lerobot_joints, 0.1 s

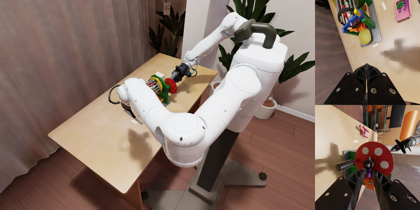R joints 4 -41 -55 -82 -34 -32 -42, 432 -102 132, 14 92 -38, 6 37 93, 18. L joints -17 -6 27 -112 1 0 -46, 451 295 207, 49 -26 -83, -75 35 -55, 0. Camera -54 745 856, 41 -59 -69, -82 -57 0
{"right_j1.pos": 4.4, "right_j2.pos": -41.1, "right_j3.pos": -54.7, "right_j4.pos": -82.4, "right_j5.pos": -34.1, "right_j6.pos": -31.6, "right_j7.pos": -42.1, "right_grip.pos": 21, "left_j1.pos": -16.8, "left_j2.pos": -5.8, "left_j3.pos": 27.1, "left_j4.pos": -111.8, "left_j5.pos": 0.7, "left_j6.pos": 0.3, "left_j7.pos": -45.7, "left_grip.pos": 0}

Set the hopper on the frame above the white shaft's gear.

{"right_j1.pos": 5.2, "right_j2.pos": -40.0, "right_j3.pos": -55.0, "right_j4.pos": -82.6, "right_j5.pos": -35.0, "right_j6.pos": -32.1, "right_j7.pos": -42.5, "right_grip.pos": 28, "left_j1.pos": -16.8, "left_j2.pos": -5.8, "left_j3.pos": 27.1, "left_j4.pos": -111.8, "left_j5.pos": 0.7, "left_j6.pos": 0.3, "left_j7.pos": -45.7, "left_grip.pos": 0}
